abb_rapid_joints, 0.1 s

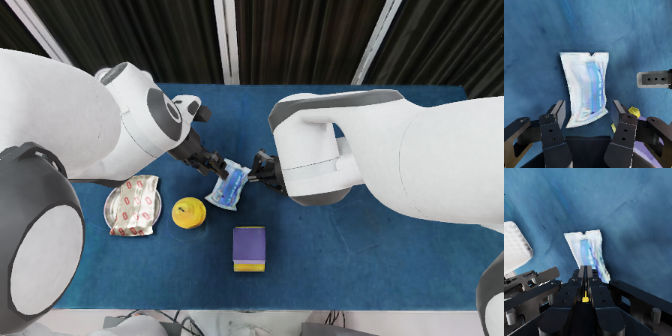R joints -17 16 47 -145 94 160 -76, 397 32 83, 12 64 -76, -50 -63 -60, 1. L joints -2 11 -3 -144 -44 137 7, 403 132 72, -18 -47 -86, -30 -81 51, 55. Camera 112 12 865, 36 3 -93, 9 -100 0
T_ROB_R: MoveAbsJ [-16.6,15.8,46.5,-144.9,93.8,159.9,-75.6], vmax, fine, tool0;
T_ROB_R: g_MoveTo 1.4;
T_ROB_L: MoveAbsJ [-1.9,10.7,-3.3,-144.0,-44.2,136.6,7.3], vmax, fine, tool0;
T_ROB_L: g_MoveTo 54.7;

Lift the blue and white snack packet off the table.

T_ROB_R: MoveAbsJ [-16.2,17.1,46.9,-144.6,99.8,159.9,-83.7], vmax, fine, tool0;
T_ROB_R: g_MoveTo 0.4;
T_ROB_L: g_MoveTo 55.1;
